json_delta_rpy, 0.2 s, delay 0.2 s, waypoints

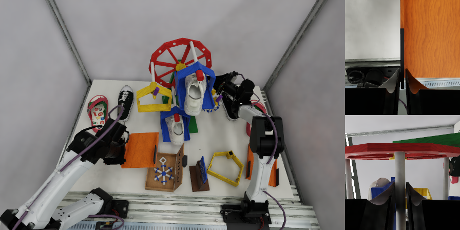R 554 -136 265, 60 79 13, -3 19 -98, 14. L 151 227 194, 36 -9 -93, 4 -99 11, 5. Camera -127 33 931, 57 0 -82, 3 -100 3

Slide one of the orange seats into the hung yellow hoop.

{"right": {"position": {"x": -0.9, "y": 4.9, "z": -12.9}, "rotation": {"roll": -0.9, "pitch": 0.7, "yaw": 0.0}, "grip": 0.00}, "left": {"position": {"x": 13.0, "y": -44.4, "z": 40.2}, "rotation": {"roll": 4.9, "pitch": -12.3, "yaw": 6.6}, "grip": 0.00}}
